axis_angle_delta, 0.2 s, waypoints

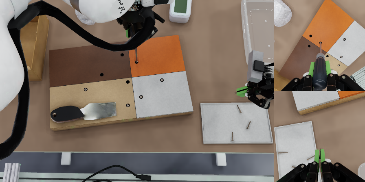R 429 -287 80, 7 47 -88, 99 -14 1, 6. L 545 31 205, 0 0 -100, -66 -76 0, 27. Camera 153 0 856, 34 3 -94, 1 -100 -3

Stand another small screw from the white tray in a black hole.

right position: 2.3 4.5 1.8; rotation: -0.79 0.05 0.61 16.3; gripper: 0.0
left position: 0.2 0.1 -0.5; rotation: 0.00 0.02 -1.00 23.0; gripper: 0.0
